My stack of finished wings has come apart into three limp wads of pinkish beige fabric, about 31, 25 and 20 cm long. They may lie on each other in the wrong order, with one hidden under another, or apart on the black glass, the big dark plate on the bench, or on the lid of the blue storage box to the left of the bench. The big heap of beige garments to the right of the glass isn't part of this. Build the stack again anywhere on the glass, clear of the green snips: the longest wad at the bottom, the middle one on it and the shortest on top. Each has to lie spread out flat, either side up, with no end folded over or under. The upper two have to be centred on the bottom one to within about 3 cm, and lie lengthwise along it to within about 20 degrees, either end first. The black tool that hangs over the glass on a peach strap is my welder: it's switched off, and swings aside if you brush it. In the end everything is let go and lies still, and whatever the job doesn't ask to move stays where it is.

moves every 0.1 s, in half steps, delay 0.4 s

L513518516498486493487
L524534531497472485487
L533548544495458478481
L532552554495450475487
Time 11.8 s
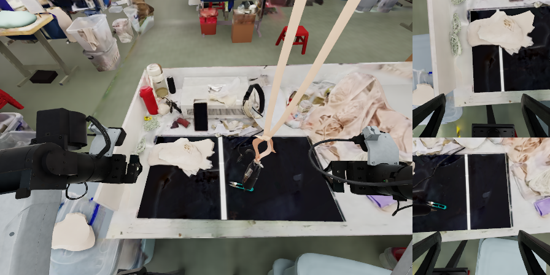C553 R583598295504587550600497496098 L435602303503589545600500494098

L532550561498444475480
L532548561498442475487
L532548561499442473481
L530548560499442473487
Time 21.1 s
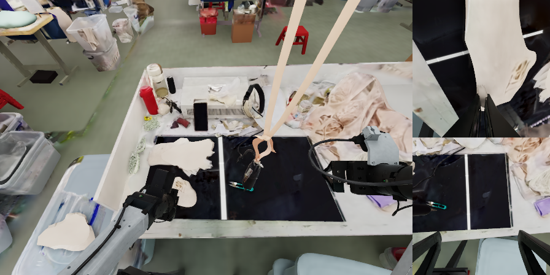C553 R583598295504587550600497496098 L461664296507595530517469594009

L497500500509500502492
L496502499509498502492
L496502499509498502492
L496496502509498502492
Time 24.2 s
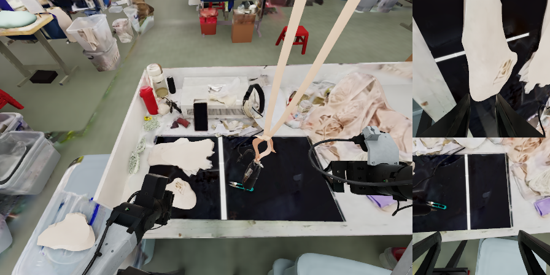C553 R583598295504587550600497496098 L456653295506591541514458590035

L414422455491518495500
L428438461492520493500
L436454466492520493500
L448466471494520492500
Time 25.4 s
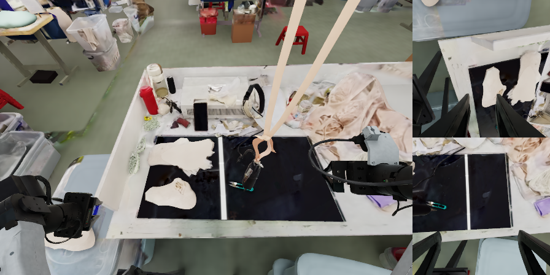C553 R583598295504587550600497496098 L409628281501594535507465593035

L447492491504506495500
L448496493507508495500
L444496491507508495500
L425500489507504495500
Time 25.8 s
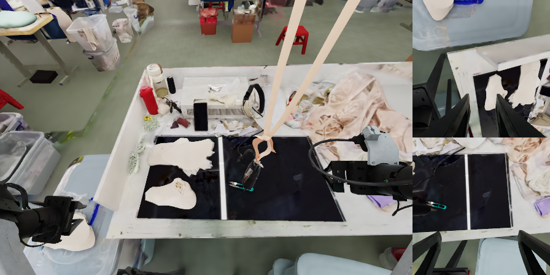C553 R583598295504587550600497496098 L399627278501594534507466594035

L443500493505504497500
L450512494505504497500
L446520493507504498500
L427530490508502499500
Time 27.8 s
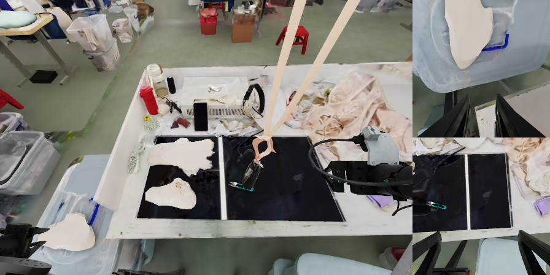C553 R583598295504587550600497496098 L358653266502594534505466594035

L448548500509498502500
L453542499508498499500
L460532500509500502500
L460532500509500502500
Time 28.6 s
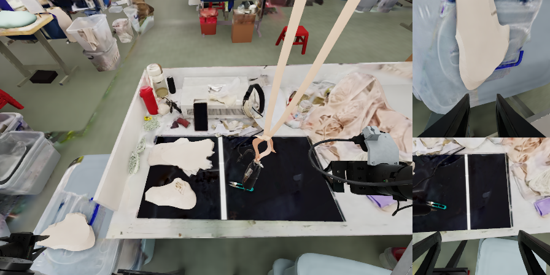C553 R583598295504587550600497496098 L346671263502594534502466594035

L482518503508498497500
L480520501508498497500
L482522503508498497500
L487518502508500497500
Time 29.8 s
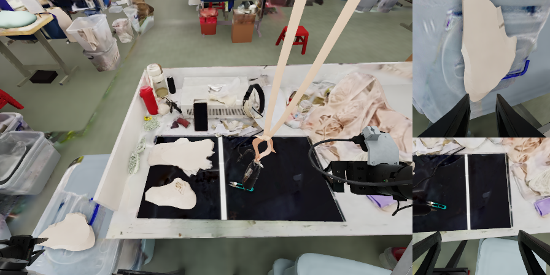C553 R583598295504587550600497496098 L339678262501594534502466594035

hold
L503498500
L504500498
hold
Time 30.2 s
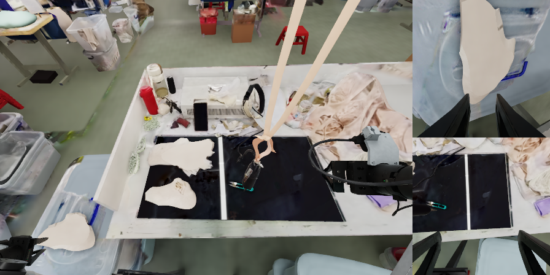C553 R583598295504587550600497496098 L338679262501593537502463593035

hold
hold
L497530497
L493554496499502502500
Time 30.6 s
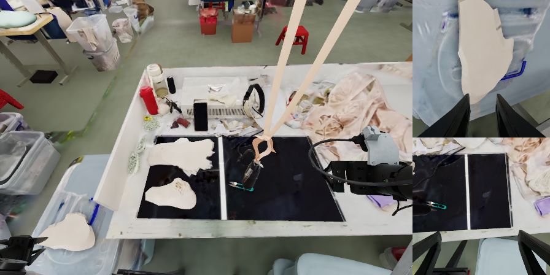C553 R583598295504587550600497496098 L338678262502593538502462593035

L491572495
L494560495
L495552493499504502500
L494542495
L494542495
L495540496
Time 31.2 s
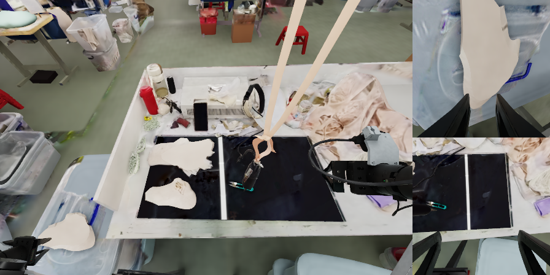C553 R583598295504587550600497496098 L338685262503593537502463593035

L495534496
L495530496500502503500
L497530497
L497530497
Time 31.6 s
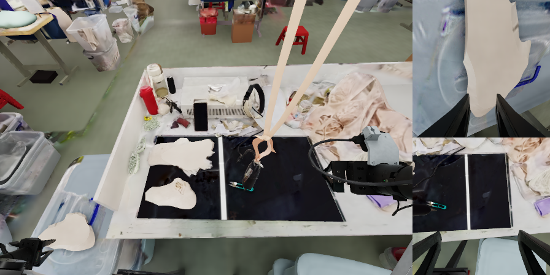C553 R583598295504587550600497496098 L337691261504593537503463593035

L498528499
L498522499
L498516499
L498512499
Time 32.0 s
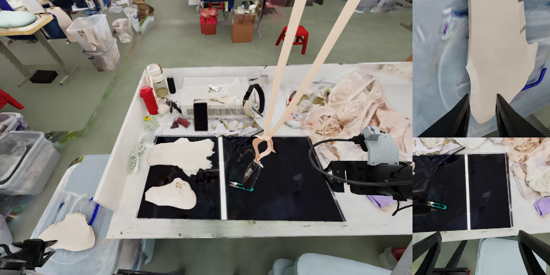C553 R583598295504587550600497496098 L337694261503593537504463593035

L500510500
L500510500
L501510498
L503508500
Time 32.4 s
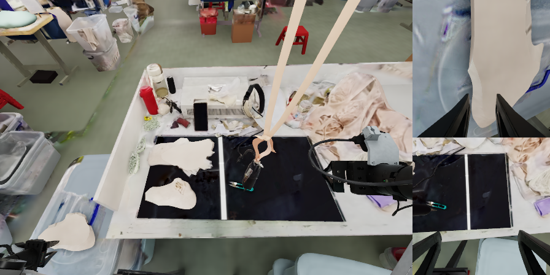C553 R583598295504587550600497496098 L336696261503593537505463593035

L504506498
L506506500
L506504500
L503502500
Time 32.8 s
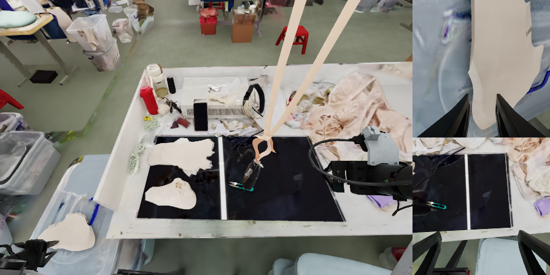C553 R583598295504587550600497496098 L336697261503593537505462593035

hold
hold
L502508501
L502516501
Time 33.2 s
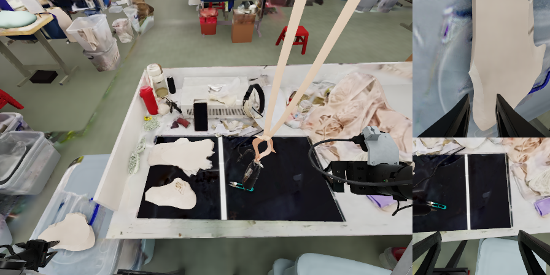C553 R583598295504587550600497496098 L336697261503593537505462593035

L500520503
L500520503
L499516504
L499514504
L498514506
L499512504
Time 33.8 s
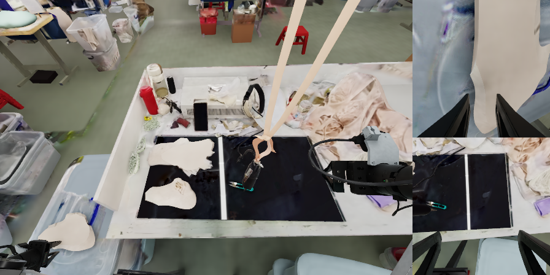C553 R583598295504587550600497496098 L337700261503593537505463593035

L499510504
L499508504
L499508504500502500464
L499508504500502500464
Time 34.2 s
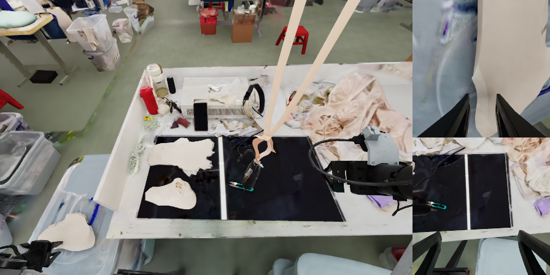C553 R583598295504587550600497496098 L337702261503593537505463593035

L499506504500502500485
L499502502498500499492
L500500500498500499492
L500500500498500499492
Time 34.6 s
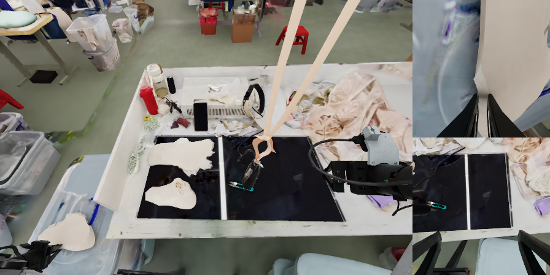C553 R583598295504587550600497496098 L336702261503593538505462593012

hold
hold
hold
hold
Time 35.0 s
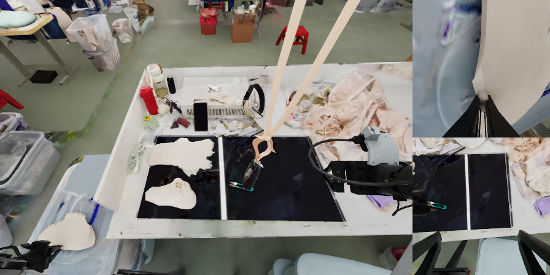C553 R583598295504587550600497496098 L336703261503592538504462592009

L503452503
L506404505500500503492
L505360507
L503318508501498508492
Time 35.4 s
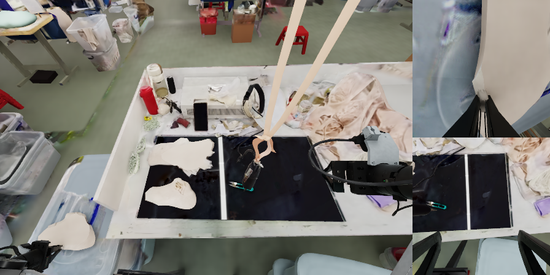C553 R583598295504587550600497496098 L336703261503592538504462592009

L498348506501496508492
L500348506501496508492
L507350504502496504492
L515332505
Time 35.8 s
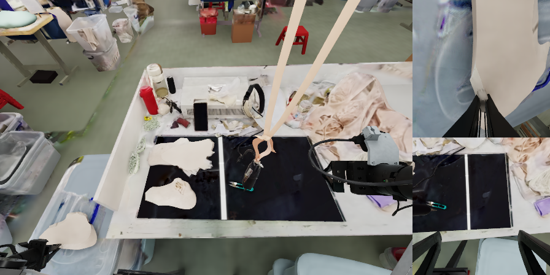C553 R583598295504587550600497496098 L338695261505593537505463593009

L509356505503496505492
L512346505502496507492
L523344504502494504492
L522326505502494504492
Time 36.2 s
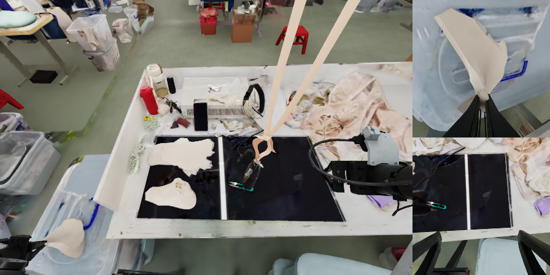C553 R583598295504587550600497496098 L337677263503593537505463593009

L520354504503496505492
L527348505506496511492
L537346506508496512492
L539326513512496523492
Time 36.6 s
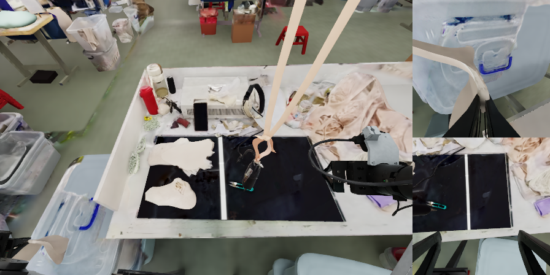C553 R583598295504587550600497496098 L336659264501593537505463593009

L531352513512498523492
L537344516515498531492
L536342520520498535492
L537326524523498541492
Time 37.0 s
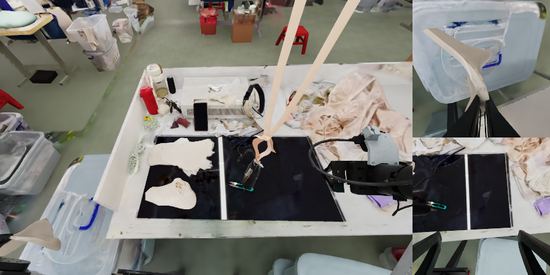C553 R583598295504587550600497496098 L337644264499593538505463593009

L530354520520500535492
L541354530520500535492
L552360537522500532492
L569386552519500521492
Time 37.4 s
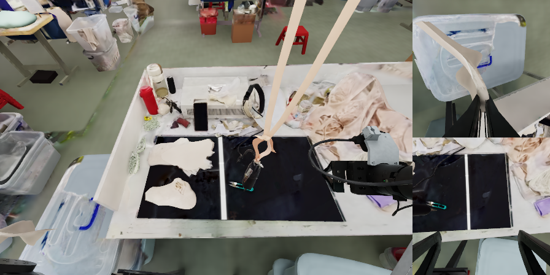C553 R583598295504587550600497496098 L341624266486590541510460591009

L580404561520500514492
L584428565517500504492
L564454545514498499492
L559464542513496498492
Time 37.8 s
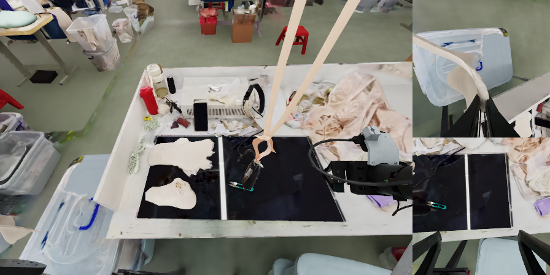C553 R583598295504587550600497496098 L345608270475585546516457589009

L563470543511496499492
L575466551513496500492
L560458541512496508492
L553454540513494509492
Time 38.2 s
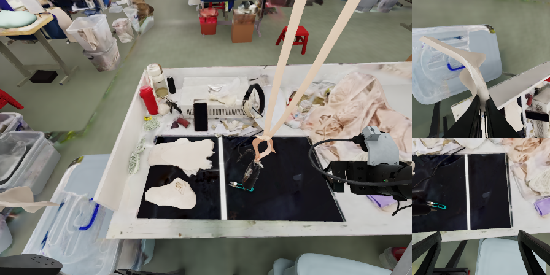C553 R583598295504587550600497496098 L355601281475583551519453586009

L550458543512492508492
L558464552512494505492
L547464540512494508492
L547462538513492506492
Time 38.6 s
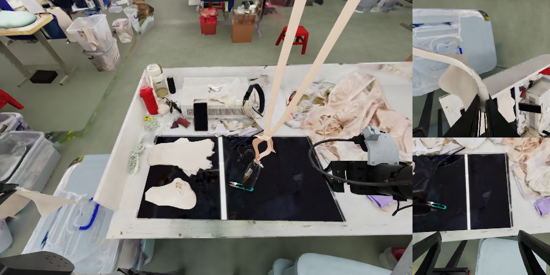C553 R583598295504587550600497496098 L366602290482583552517450585009

L548462539513492506492
L556462548515492505492
L547462540513494506492
L544462538515492505492
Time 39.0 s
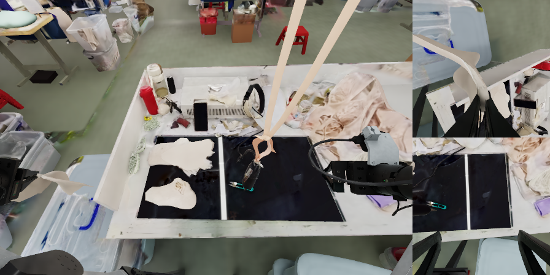C553 R583598295504587550600497496098 L374602299485583553516449585009

L545460539516490506492
L555462550516492503492
L547460538516492506492
L541460538517492504492
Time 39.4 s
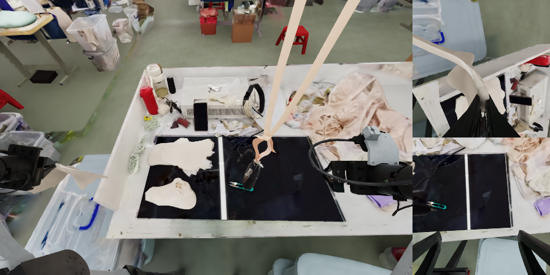C553 R583598295504587550600497496098 L383602307488583554516448584009

L541460541516490503492
L550462549517492502492
L541462541517492502492
L537462545517492502492
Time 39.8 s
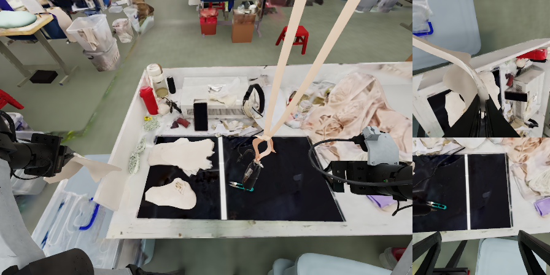C553 R583598295504587550600497496098 L392602315490583555515447583009

L536464550517490502492
L544466562517492499492
L538466551517494499492
L534464550517492499492
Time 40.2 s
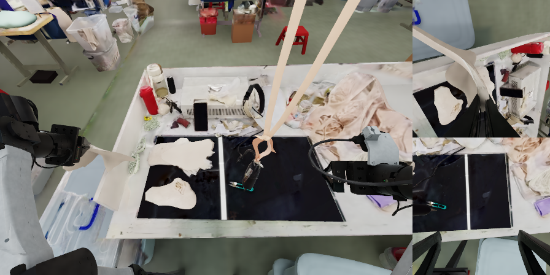C553 R583598295504587550600497496098 L401601322492583556514446583009

L537462553518490500492
L544460562518492500492
L537462553518494500492
L532464551518492497492
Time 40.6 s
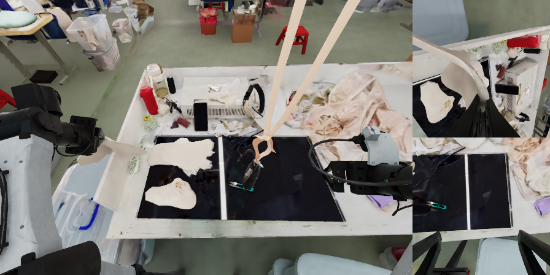C553 R583598295504587550600497496098 L410602330495582556513444582009

L534462553518490497492
L544460562520492496492
L538460551518494497492
L538466551518494497492
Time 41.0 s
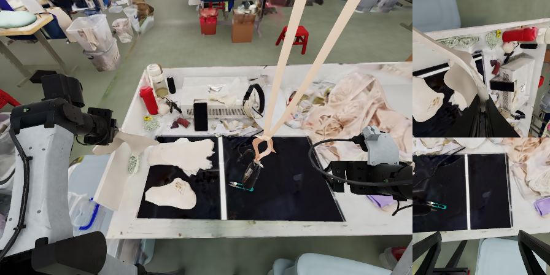C553 R583598295504587550600497496098 L419602339497582558512443581009

L538466554518492497492
L546468563520492496492
L537466553518494494492
L534480550517494496492
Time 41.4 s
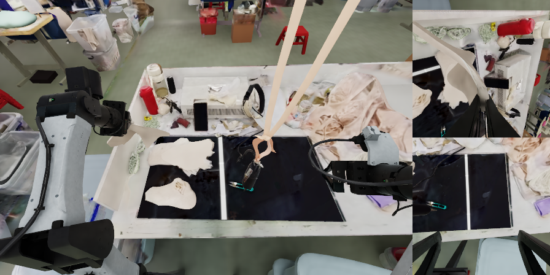C553 R583598295504587550600497496098 L427602347500581559510441580009

L531488550517492496492
L539498559515492497492
L531490550515494497492
L532498551515494497492
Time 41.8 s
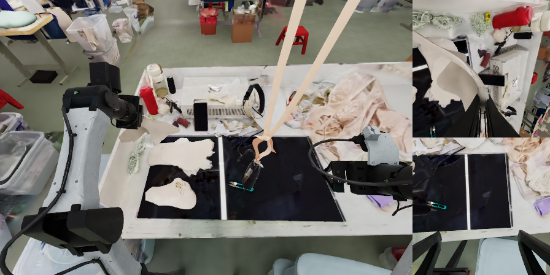C553 R583598295504587550600497496098 L436604356502580560508440580009

L528498550518494497492
L531504559518494497492
L525504548515494497492
L528516550513494498492
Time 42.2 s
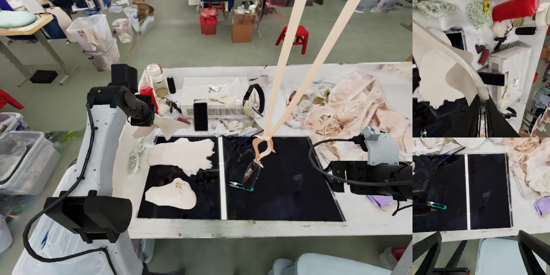C553 R583598295504587550600497496098 L443610363503580559507441580009

L528516553514494496492
L534520558515494497492
L526510549514496496492
L527514536507496498492
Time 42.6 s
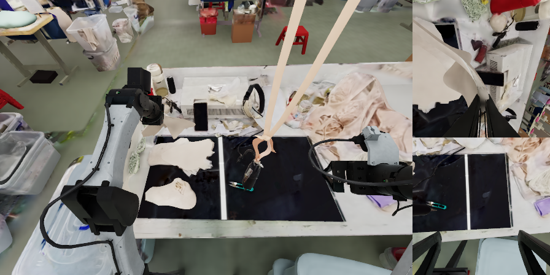C553 R583598295504587550600497496098 L449615369504580560506439579009

L526518528501494498492
L517500523504494498492
L507506485489494501492
L495510451473494503492
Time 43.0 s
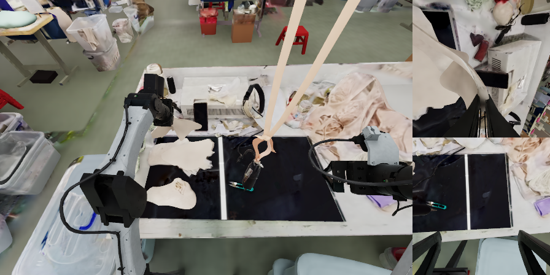C553 R583598295504587550600497496098 L455625375505581559506441580009

L486514430473494503492
L485526416475496505492
L488528416479496503492
L489504424490496502492
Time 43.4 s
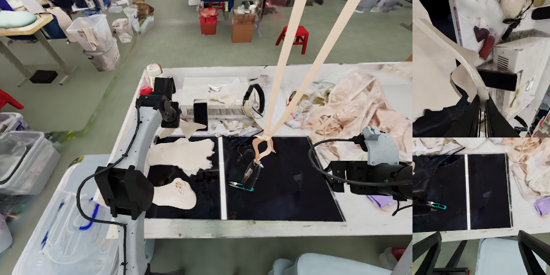C553 R583598295504587550600497496098 L459631376505584554505446584009

L491482437502496501492
L492478445504496501492
L494490452510496501492
L494506458514496499492
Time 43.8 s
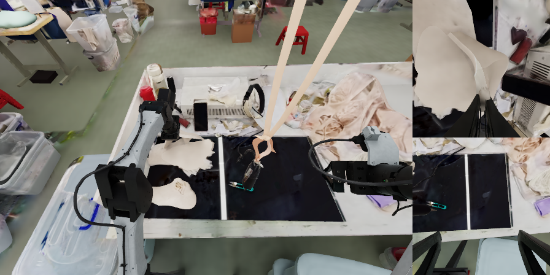C553 R583598295504587550600497496098 L458643365502593537506463593009

L493502468516496500492
L494502479520496499492
L497500492523496498492
L496498489523496498492
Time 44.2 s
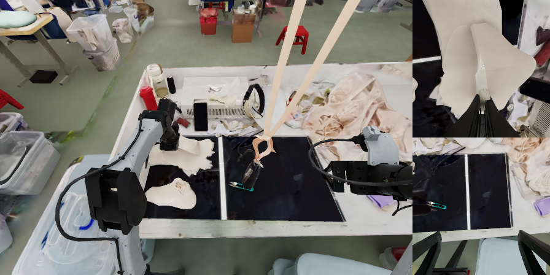C553 R583598295504587550600497496098 L457649354502596529506471595009

L495494493521496500492
L496486499523496498492
L494482500520496499492
L496478502520496499492
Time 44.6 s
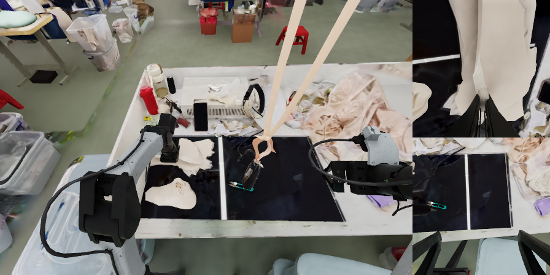C553 R583598295504587550600497496098 L457660345501596527506473596009

L496470505517496499492
L496470505517496499492
L496468505516498500492
L497472500516498500492
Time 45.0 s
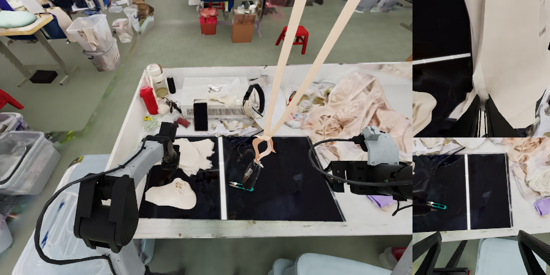C553 R583598295504587550600497496098 L457665342502596528506471596009

L496474499514496499492
L495474496514496499492
L494470500513496500492
L496466505513496500492
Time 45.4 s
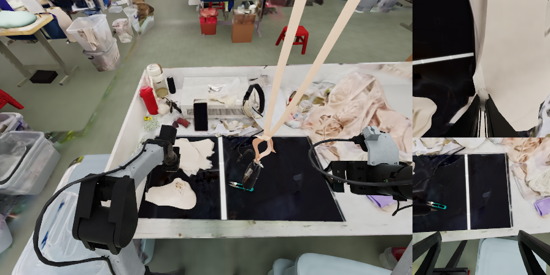C553 R583598295504587550600497496098 L457668341502595530506470595009

L496462507513498500492
L496462507514498499492
L496462507513498500492
L495462506513496500492
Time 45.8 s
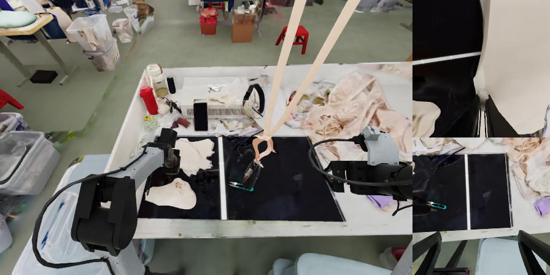C553 R583598295504587550600497496098 L457670340502595530506470595009

L496464507511498499492
L496476505508498499492
L496492502
L496504499
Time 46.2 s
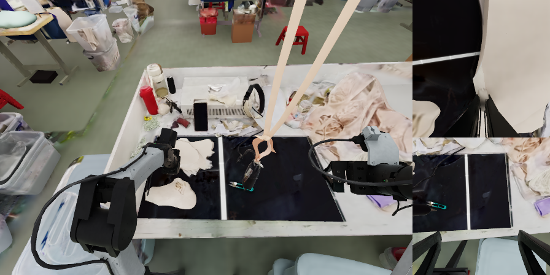C553 R583598295504587550600497496098 L457669340502595532506468595009

L496506499
L498504499
hold
hold
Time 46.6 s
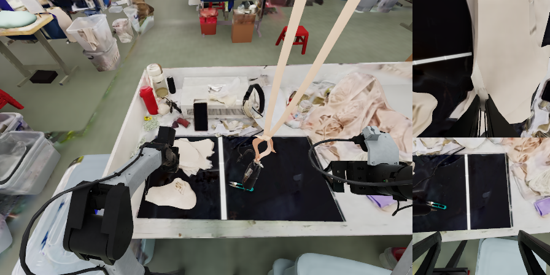C553 R583598295504587550600497496098 L457664341502593536505464593009

hold
L498502499499500502520
L500502500499500502520
L500502500499500502516
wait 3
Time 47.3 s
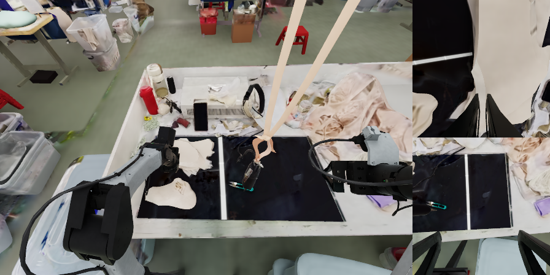C553 R583598295504587550600497496098 L456664341502593536505464593019

L499476492
L499450483
L499424467500502500508
L499396455504502498508
